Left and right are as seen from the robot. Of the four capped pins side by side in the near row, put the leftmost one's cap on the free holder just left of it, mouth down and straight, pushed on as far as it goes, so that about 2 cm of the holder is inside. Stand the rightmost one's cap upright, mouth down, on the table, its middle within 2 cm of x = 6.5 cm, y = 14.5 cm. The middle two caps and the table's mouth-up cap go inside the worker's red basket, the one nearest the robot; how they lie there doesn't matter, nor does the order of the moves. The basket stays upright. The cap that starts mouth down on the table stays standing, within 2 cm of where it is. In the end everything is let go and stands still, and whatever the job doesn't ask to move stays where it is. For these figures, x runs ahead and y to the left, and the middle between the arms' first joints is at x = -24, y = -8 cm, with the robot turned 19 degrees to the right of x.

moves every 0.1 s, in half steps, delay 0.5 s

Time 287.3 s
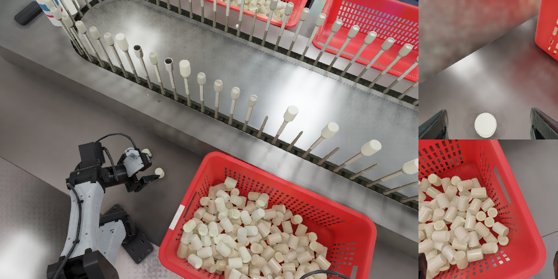C566 R567660219539585536567501426098 L454707314573558536543501410065

done
